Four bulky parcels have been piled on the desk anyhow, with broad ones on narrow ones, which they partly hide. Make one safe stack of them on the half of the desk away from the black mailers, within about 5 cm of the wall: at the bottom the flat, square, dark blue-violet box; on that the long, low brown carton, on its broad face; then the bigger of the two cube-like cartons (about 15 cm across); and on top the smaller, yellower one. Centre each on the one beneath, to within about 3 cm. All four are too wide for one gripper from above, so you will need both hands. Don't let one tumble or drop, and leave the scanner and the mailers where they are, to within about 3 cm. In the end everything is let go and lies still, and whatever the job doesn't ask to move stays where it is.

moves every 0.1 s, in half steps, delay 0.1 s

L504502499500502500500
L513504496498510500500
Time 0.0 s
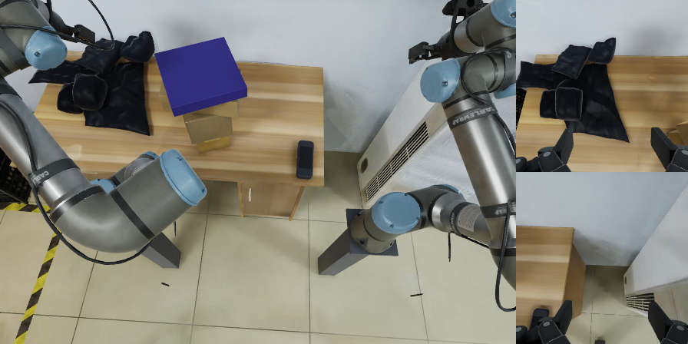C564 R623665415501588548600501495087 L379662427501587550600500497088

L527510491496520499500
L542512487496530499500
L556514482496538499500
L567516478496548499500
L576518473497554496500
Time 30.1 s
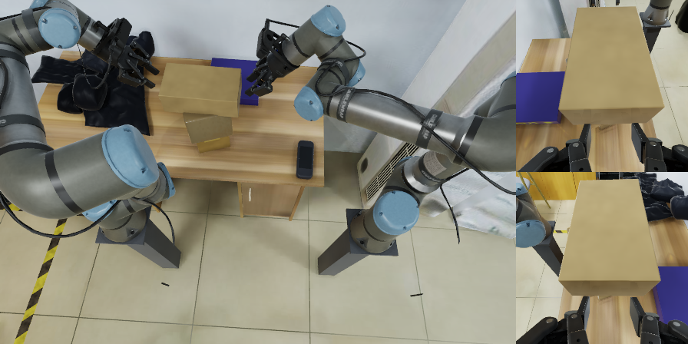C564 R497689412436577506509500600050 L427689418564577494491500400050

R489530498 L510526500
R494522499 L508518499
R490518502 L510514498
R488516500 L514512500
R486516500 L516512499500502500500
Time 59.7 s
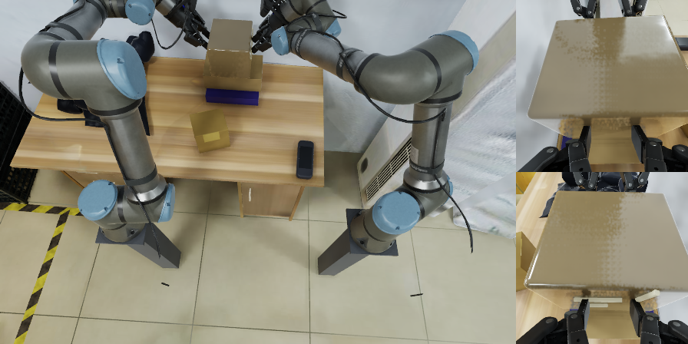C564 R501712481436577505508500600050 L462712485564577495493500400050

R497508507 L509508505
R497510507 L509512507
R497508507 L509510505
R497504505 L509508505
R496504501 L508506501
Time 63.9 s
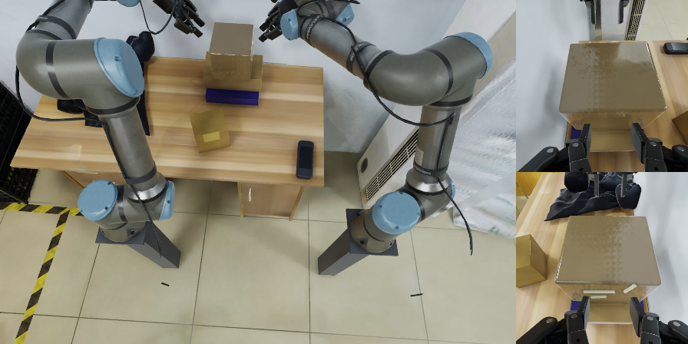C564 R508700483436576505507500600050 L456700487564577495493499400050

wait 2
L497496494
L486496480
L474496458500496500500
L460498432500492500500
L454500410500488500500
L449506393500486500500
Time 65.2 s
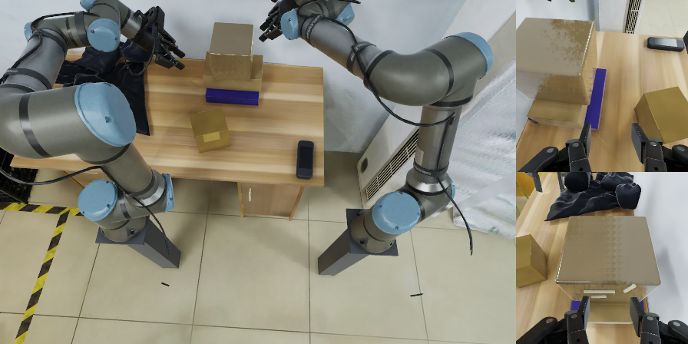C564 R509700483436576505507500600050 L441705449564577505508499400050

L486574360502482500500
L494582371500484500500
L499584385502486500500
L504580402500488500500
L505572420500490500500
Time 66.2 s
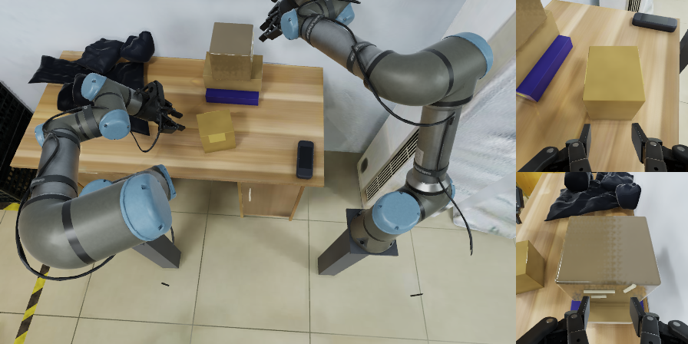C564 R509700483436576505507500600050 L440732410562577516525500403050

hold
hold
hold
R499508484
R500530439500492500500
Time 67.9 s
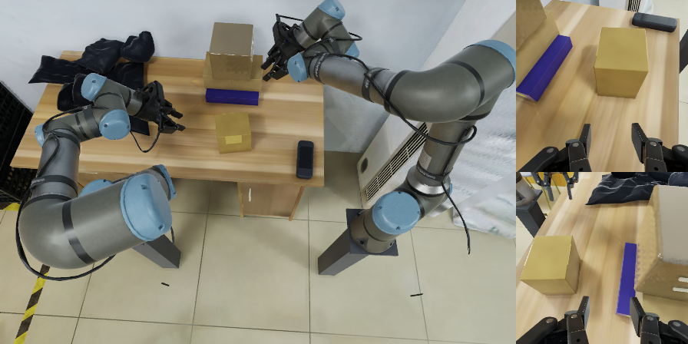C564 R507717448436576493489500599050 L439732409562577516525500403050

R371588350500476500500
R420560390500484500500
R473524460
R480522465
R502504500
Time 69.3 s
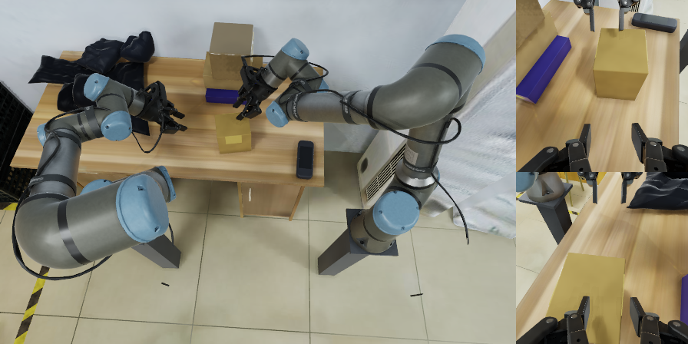C564 R487733421437577485476500597050 L442733409562577515524500403050

R531502491500506500500 L531502503500506500500
R529500491500506500500 L533500502500504500500
R529500491 L531502503500506500500
R529502491500506500500 L531500501502506500500
R531502491 L531500501502506500500
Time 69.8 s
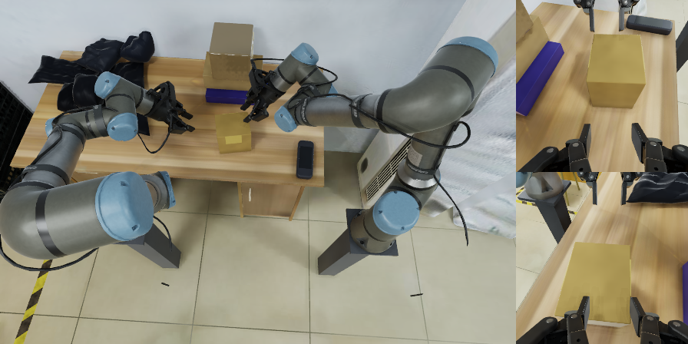C564 R493734419437577487480500598050 L448734409563577512520500402050

R531502491500506500500 L533500501500506498500
R531500493500506500500 L533502501
R531500491500506500500 L531502503500506500500
R529502491500506500500 L531502503
R529504491500506500500 L531504503502506500500
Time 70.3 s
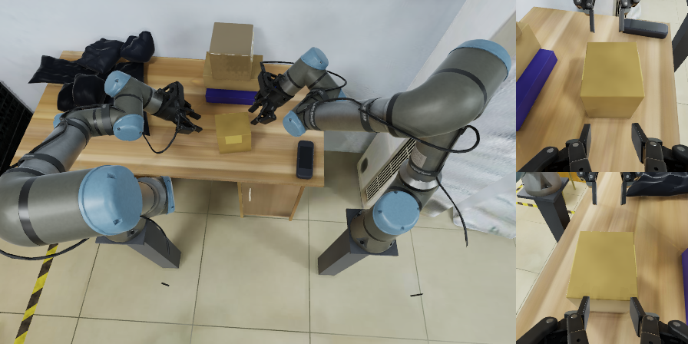C564 R500734417437577490485500599050 L455734409563577509515499401050

R525510492 L529508501500504500500
R521512492500504500500 L527512502500506500500
R511520494 L521520503
R506524497 L517524503
R498530498 L510528500
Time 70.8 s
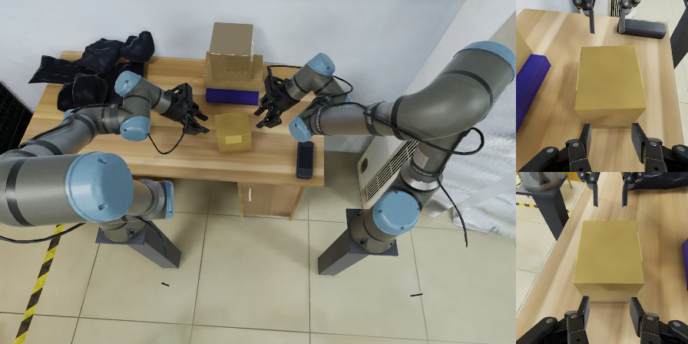C564 R504737415436577492488500599050 L461737410564577507512500401050

R496532499 L508530499
R494532499 L506530501
R495532497 L508530501
R493532497 L508528501
R493530497 L508528501
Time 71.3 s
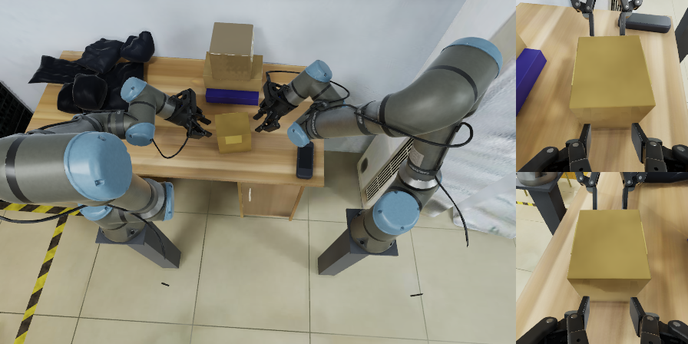C564 R503744415436577492488500599050 L462744410564577507512500401050

R493520497 L506518501
R491516497 L510516500
R489514496 L512512500
R487516496 L514514500
R487508498 L514506502
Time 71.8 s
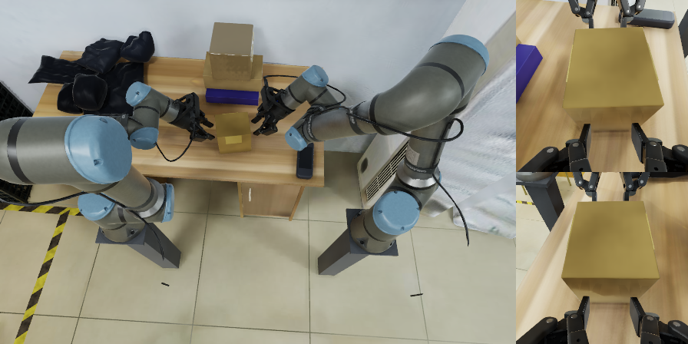C564 R502748415436577492488500599050 L464749410564577507512500401050

R487504498 L514504502
R487498498 L513500502
R489498498 L509498503
R494496499 L506496501
R494496499 L504496501
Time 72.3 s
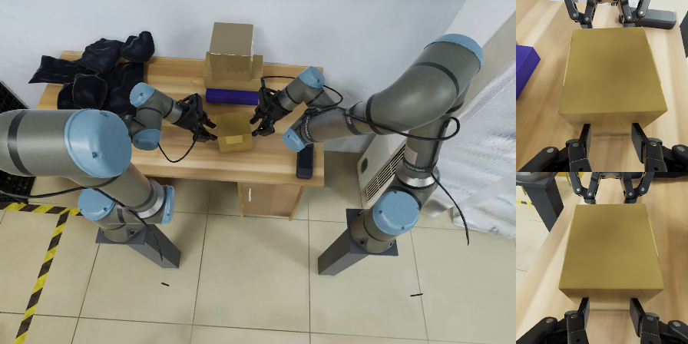C564 R499749415437577492488500599050 L467750410563577507512499401050

R495494497 L504492501
R495490497 L502490502
R498480498 L504480501
R496474499 L504472501
R496466499 L502466502
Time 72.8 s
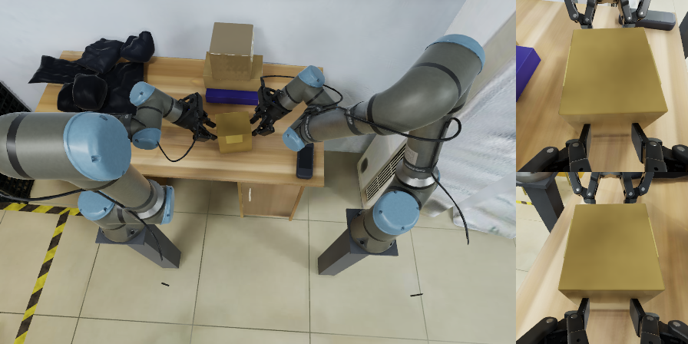C564 R499748414437577492488501599050 L467748410563577507512499401050

R496466499 L502466502
R496474499 L502476502
R496486499 L504486501
R496494499 L504494501
R496494499 L504496501
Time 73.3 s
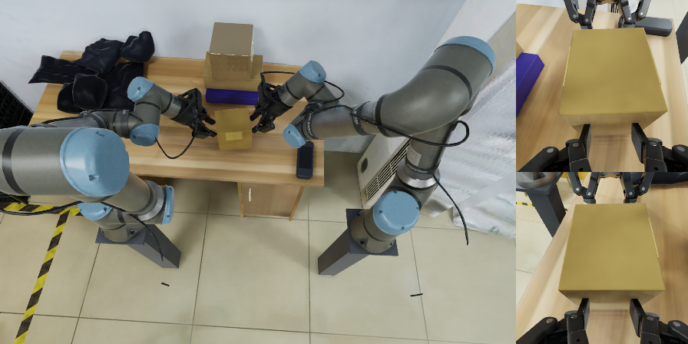C564 R499743415437577492488501599050 L467743410563577507512499401050

R496494499 L502496502
R496494499 L504496501
R498494498 L504496501
R498494498 L504496501
R496494499 L502496502
R496496499 L502496502
R496496499 L502496500
R496496499 L504496499
R496496499 L504496501
R496496499 L504496501
R498496498 L504496501
R498496498 L504496499
R498496498 L504496499
R496492499 L502492502
R496488501 L503488504
R497480505 L503480508
R497476509 L504476511
R496470511500502502500 L503470516
R496468513 L503468516
R496466513 L503466516
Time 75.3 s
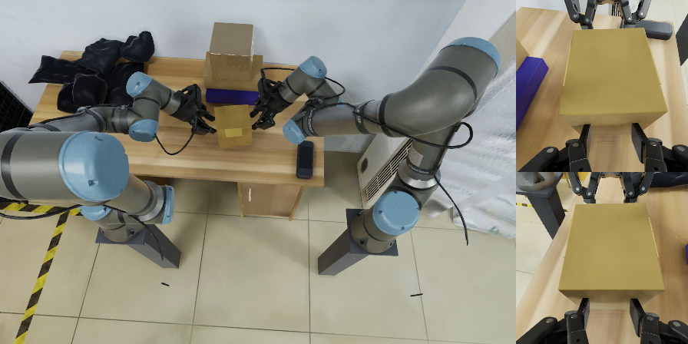C564 R499740416437577492489501599050 L467740412563577507512499401050

R496466513 L503466516502502498500
R496464513 L503466516
R496466513 L503468516
R498466513 L505468515
R496466513 L503466516
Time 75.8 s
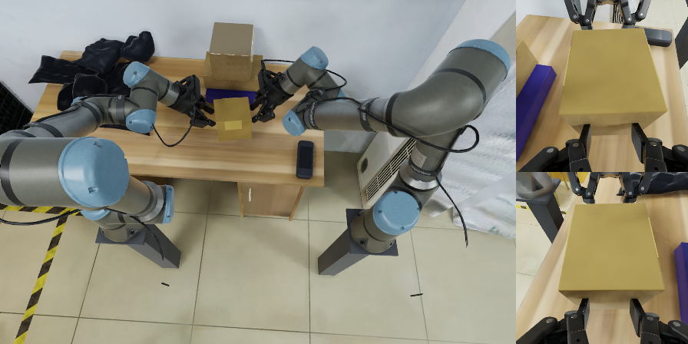C564 R499733420437577493489501599050 L466733416564577507511499401050

R496464513 L503466516
R496466511 L503466516502502500500
R498466511500502502500 L505466515
R498466511 L503466516
R496466513 L505466515
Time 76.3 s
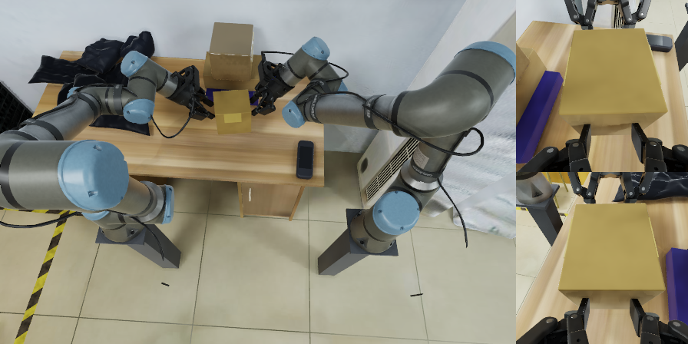C564 R499727423436577493490501599050 L466727419564577507511500401050

R496466513 L503468516
R496466513 L503468516500502498500
R498466511 L502468514
R496464513 L505466515
R498466511500502502500 L505468515502502500500
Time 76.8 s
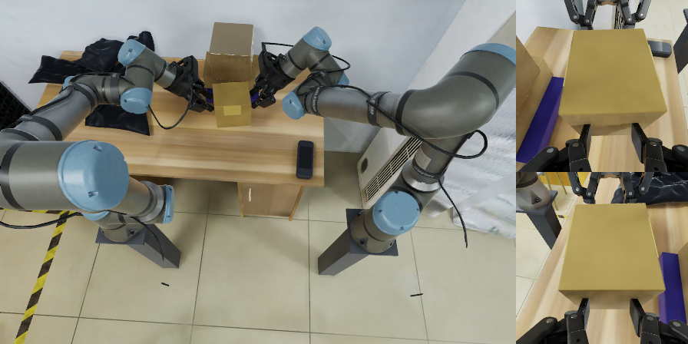C564 R499721426436577493490501600050 L466721422564577506510499401050

R496466511 L503466516
R496466511 L502468514
R496466513 L502468514
R498466513 L505468515
R498466511 L505468515500502498500
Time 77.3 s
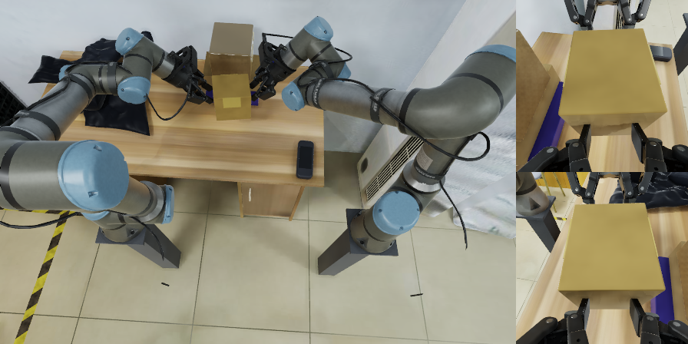C564 R499714429436577494492501600050 L466714426564577506509500400050

R496466511502500500500 L505468515
R496466511 L504468513
R496464513502502500500 L503466516502502500500
R496466511 L503468516
R496466511 L503468516
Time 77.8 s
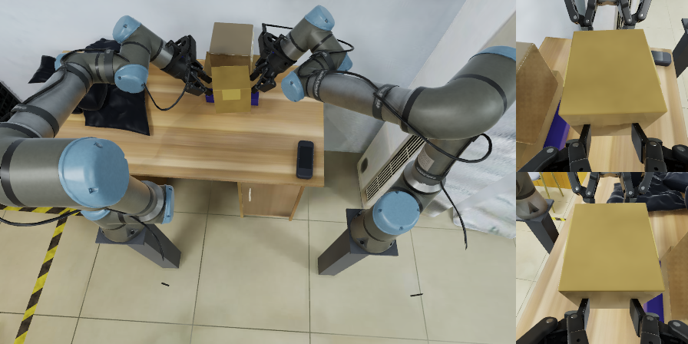C564 R499708432437577495492500600050 L466708429564577505508500400050

R496466511 L504468513
R496466511 L504468513500502498500
R496466511500500502500 L504468513
R498466511 L505468515
R498464511 L505468515500502498500
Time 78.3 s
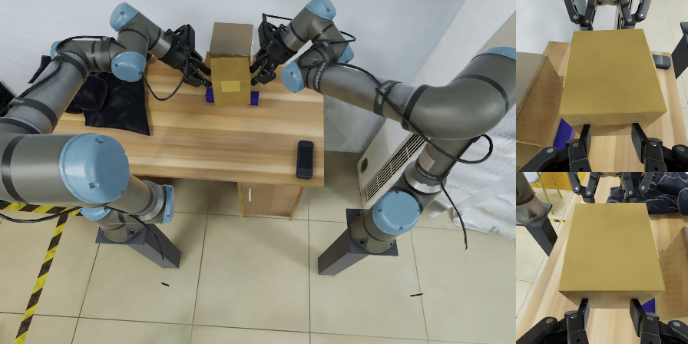C564 R499702435437577496493500600050 L466702432564577505508500400050

R498464511500502502500 L505468515
R496466511 L505468515502504500500
R496466511 L505468515
R496466511 L504468513
R496468511 L504468513
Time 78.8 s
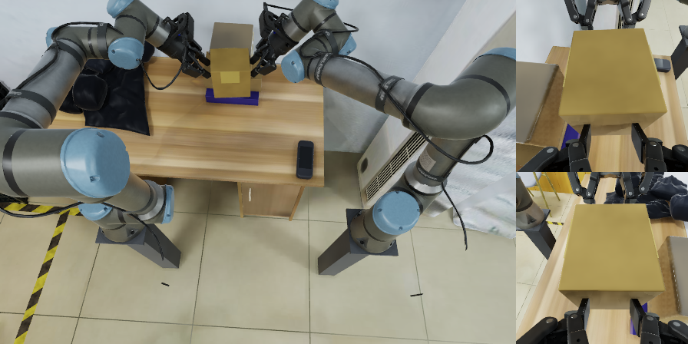C564 R499695438436577497495500600050 L466695436564577504506500400050

R496468511 L504468513
R496470511500502502500 L505468515
R496470511 L505468515500502498500
R496470511 L505468515
R496468513 L505470515500504498500
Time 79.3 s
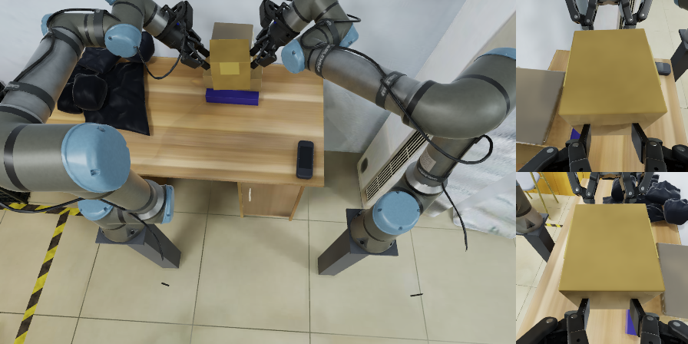C564 R499689441436577498496500600050 L466689439564577503506500400050

R494472515498500500500 L503470518
R495474517 L503472520
R495476519500502500500 L504474522502502500500
R497478519 L504476524502504500500
R497480521500502502500 L504478526
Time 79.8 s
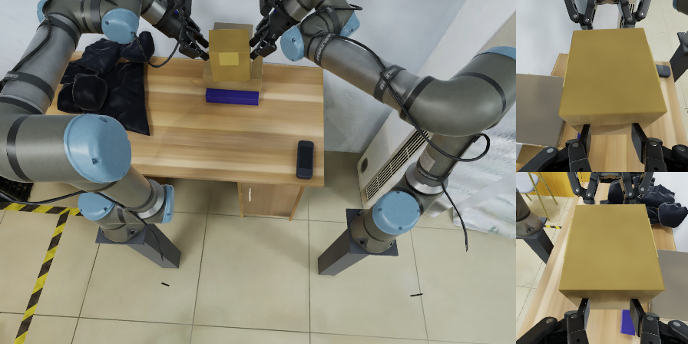C564 R499683445436577498497500600051 L466684444564577502504500400050

R496482523500502502500 L504480526
R496484523 L505484528500504498500
R496486523500502500500 L505484528
R496490525498502500500 L505488530
R496492525498504500500 L505488530500502498500
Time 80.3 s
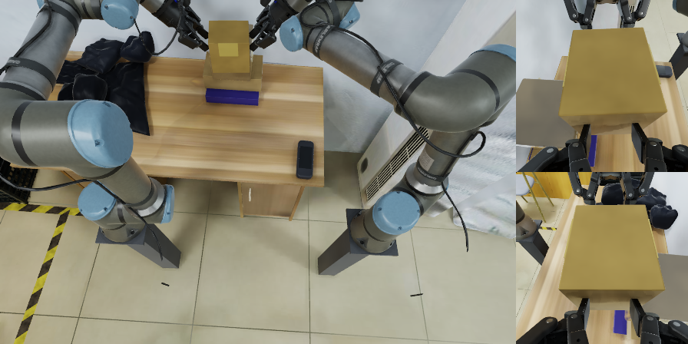C564 R499680450436577499499500600051 L466680450564577501501500400050

R496494525 L505492532
R496494525 L505492532500504498500
R495496527500502500500 L503494532
R494498525 L503494530502504500500
R494498525500504500500 L505496530
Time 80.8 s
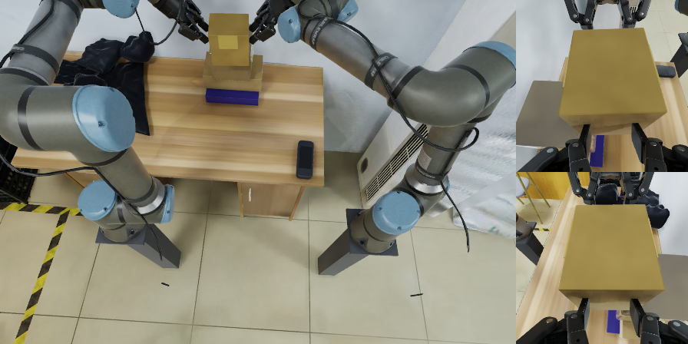C564 R499679457436577500501500600051 L466679457564577499500499400050

R497498527 L505496532502504500500
R497498527 L505496532
R497498527500502502500 L505496530500506498500
R495500527 L505496530
R495498527 L505496530
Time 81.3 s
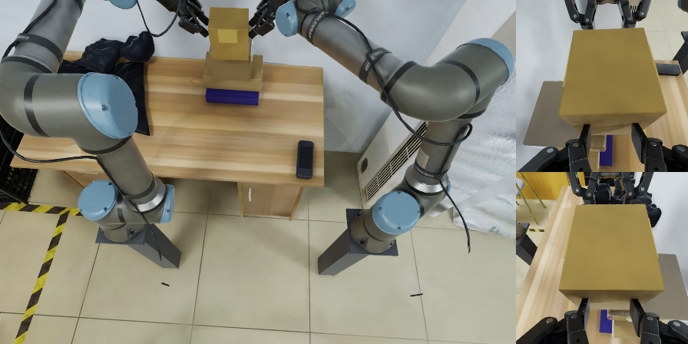C564 R499679463436577502503500600051 L466679464564577498497500400050

R495498527500502500500 L505496532500502500500
R496498525 L505496532
R494498525 L505496532500504500500
R495498527500502502500 L507498529
R495500527 L507498529
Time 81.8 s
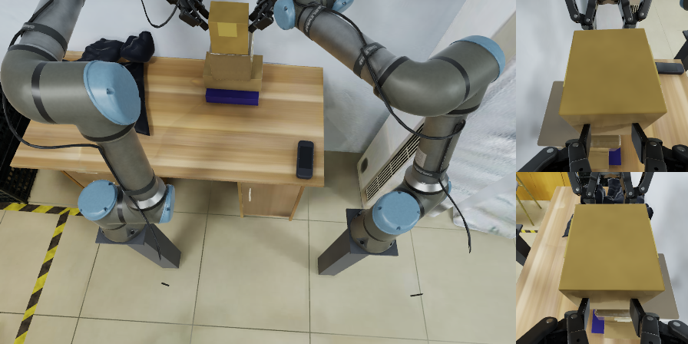C564 R498679470436577503505500600051 L465679471564577497496499400050

R495498527 L507498529502504498500
R495500527 L505498530
R494502525500502500500 L505500530
R494502525 L505500530
R496500515 L507498519
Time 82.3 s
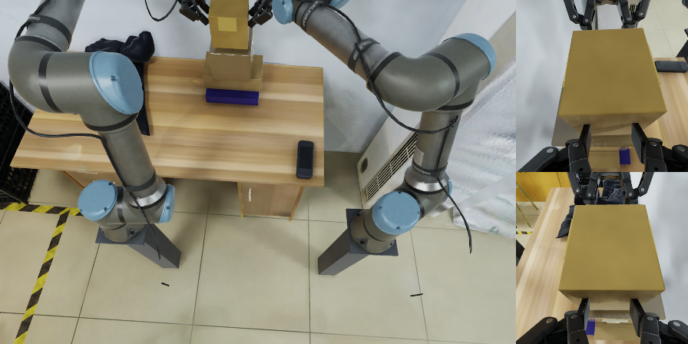C564 R498679476436577504507500600051 L465680478564577496494500400050

R496502515 L507502515
R496506513 L507504515500502500500
R495510517 L505506519
R494508515 L507504517
R496506511 L506504511
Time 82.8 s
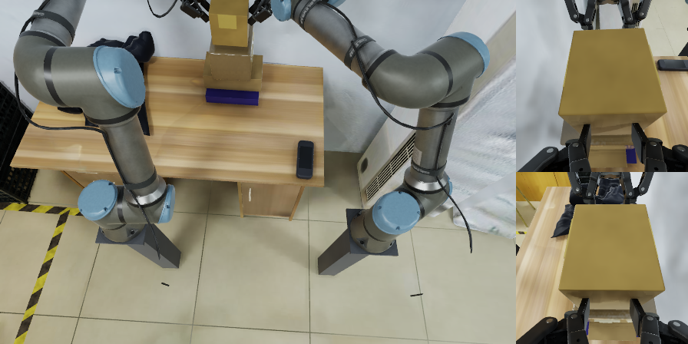C564 R498681480436577505508500600051 L465681482564577496493500400050

R495506507 L508504511
R495508505 L507506507
R495510505 L507508507
R495510505 L507508505
R494506503 L507508505
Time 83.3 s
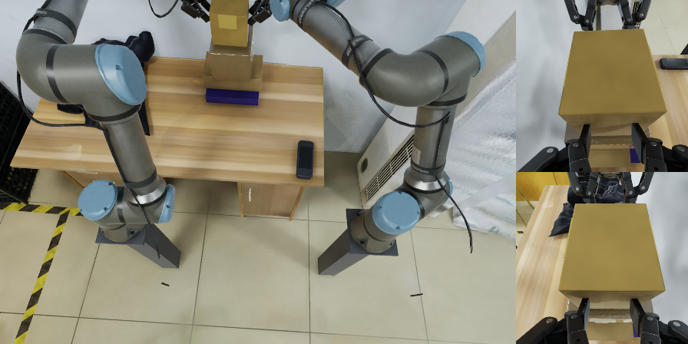C564 R498683482436577505508500600051 L465683485564577496493500400050

R494506501 L507508503
R496506499 L506506501
R495506497 L506506499
R495508497 L506506499
R495506497500500500500 L506506499
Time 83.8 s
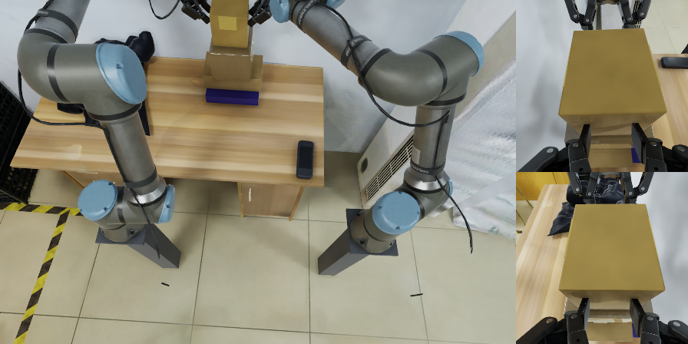C564 R498685483436577505508500600051 L465685485564577496493500400050

R495506497 L506504499
R495506497 L506504499
R495504497 L506504499
R495504497 L506504499
R495506497 L506504499
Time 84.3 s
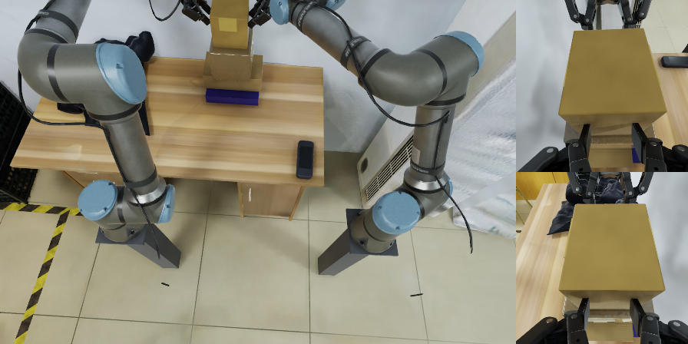C564 R498686483436577505508500600051 L465686485564577496493500400050

R498504498 L504502499
L502500500
R500502498 L500500500
R502502500 L498498502
R504502499 L498500502
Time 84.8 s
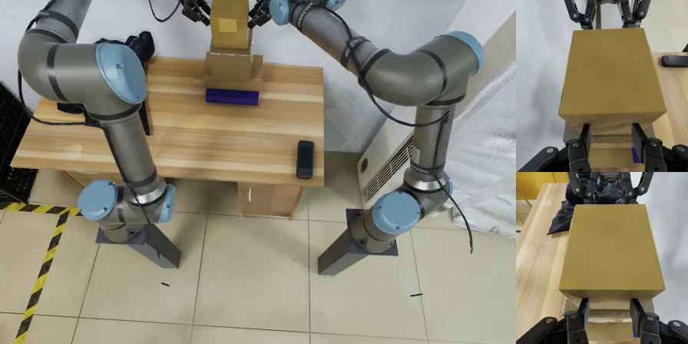C564 R498686483436577505508500600051 L465687485564577495493500400050

R504502499 L498500502
hold
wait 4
R510494500 L490494502
R520490499 L482490501
R524482498 L476482502
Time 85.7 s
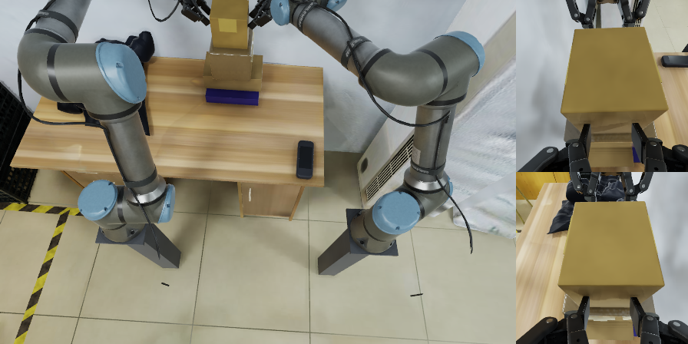C564 R500687483436577505508500600051 L464687486564577495493500400050

R520478497 L480478499
R516474499500502502537 L484470501500502500537
R514472500500502502537 L486470498500502500537
R514470500500500502536 L486470500500502500536
R514472500500500500523 L486476500500500500523
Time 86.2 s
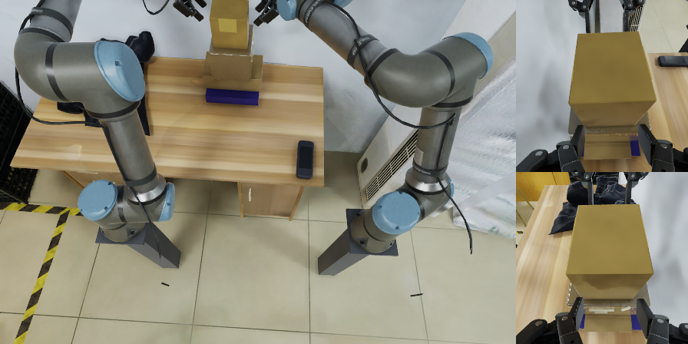C564 R504682482436577505508500600071 L460682486564577495492500400071

R514470500500500500510 L486472500500500500510
R514470500 L486472500
R514470500 L486472500
R514470500 L488474500
R514470500 L488474500
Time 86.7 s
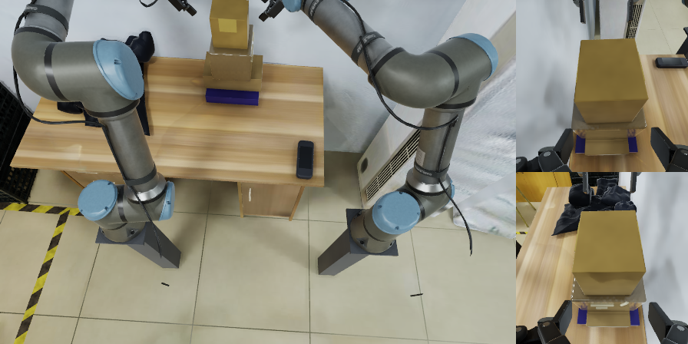C564 R507676482436577505508501600088 L457676486564577494492500400087

R514470500 L486474500
R514470500 L486474502
R514472500 L486474502
R514470500 L486474500
R512470500 L486474500
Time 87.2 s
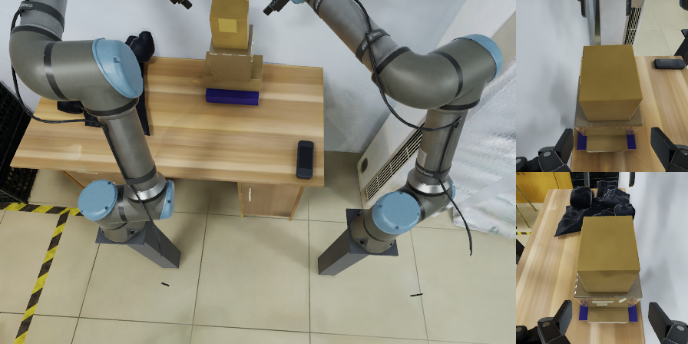C564 R510671482436577505508501600088 L454670486564577494492500400087

R508480499 L490484500
R504490499 L496492501
hold
hold
hold
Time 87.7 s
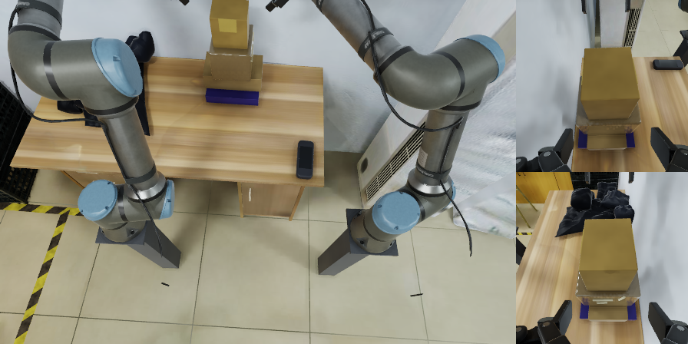C564 R512668482436577505508501600088 L453667487564577495492500400087

hold
hold
hold
hold
hold
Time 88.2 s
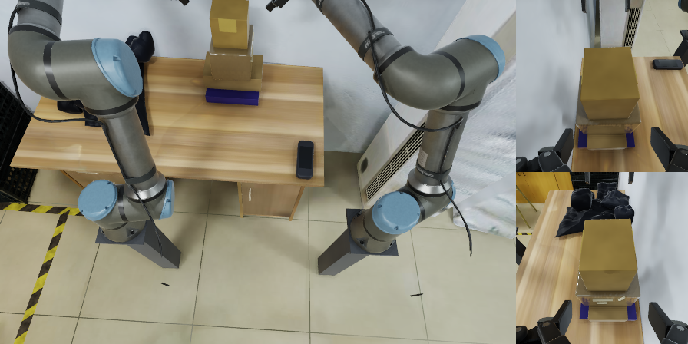C564 R512668482436577505508501600088 L453667487564577494492500400087

hold
hold
hold
hold
hold
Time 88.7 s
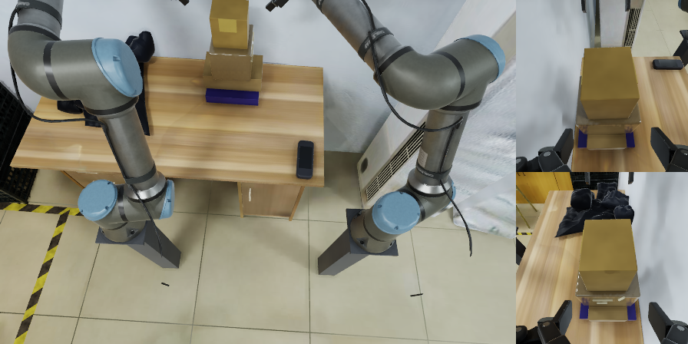C564 R512668482436577505508501600088 L453667487564577494492500400087

done
